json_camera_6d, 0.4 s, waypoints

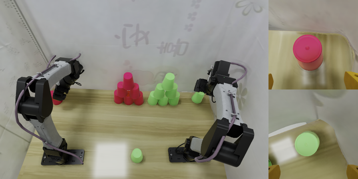R 375 2 838, 20 10 97, 93 28 -22, 73. L -417 5 886, -69 41 60, -2 -83 55, 77. Camera 860, 0 -54 -84
{"right": {"position": [0.375, 0.002, 0.838], "rotation": [0.297, -0.954, 0.041, 0.933, 0.281, -0.223], "gripper": 0.073}, "left": {"position": [-0.417, 0.005, 0.886], "rotation": [-0.724, -0.365, -0.585, -0.024, -0.834, 0.551], "gripper": 0.077}}

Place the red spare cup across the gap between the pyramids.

{"right": {"position": [0.367, 0.009, 0.853], "rotation": [0.279, -0.957, 0.081, 0.949, 0.261, -0.178], "gripper": 0.074}, "left": {"position": [-0.421, 0.004, 0.878], "rotation": [-0.718, -0.359, -0.596, -0.024, -0.843, 0.537], "gripper": 0.077}}
